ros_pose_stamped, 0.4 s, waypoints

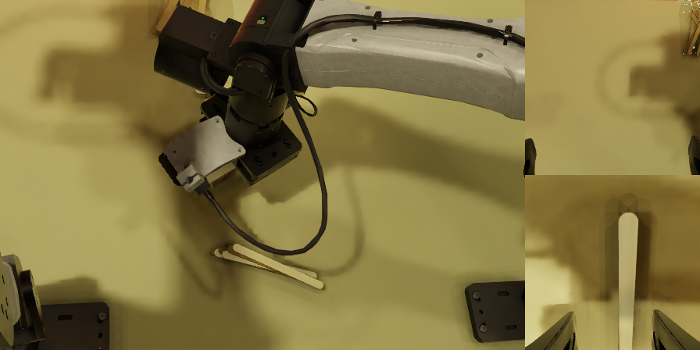R 190 55 32, -3 -7 -100, 85 52 -6, 48. L 268 345 303, 43 -3 -90, -2 -100 3, 98. Camera -112 201 711, 38 -22 -90, -9 -98 20
right_pose: {position: {x: 0.1903, y: 0.0553, z: 0.0316}, orientation: {x: 0.490, y: 0.871, z: -0.036, w: 0.004}}
right_gripper: {position: 0.0483}
left_pose: {position: {x: 0.2675, y: 0.3446, z: 0.3030}, orientation: {x: 0.975, y: -0.008, z: 0.222, w: 0.015}}
left_gripper: {position: 0.0982}

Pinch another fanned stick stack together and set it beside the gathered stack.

right_pose: {position: {x: 0.1938, y: 0.0110, z: 0.0714}, orientation: {x: 0.621, y: 0.784, z: -0.010, w: 0.002}}
right_gripper: {position: 0.0495}
left_pose: {position: {x: 0.2818, y: 0.2407, z: 0.2597}, orientation: {x: 0.958, y: -0.242, z: 0.151, w: 0.043}}
left_gripper: {position: 0.0941}
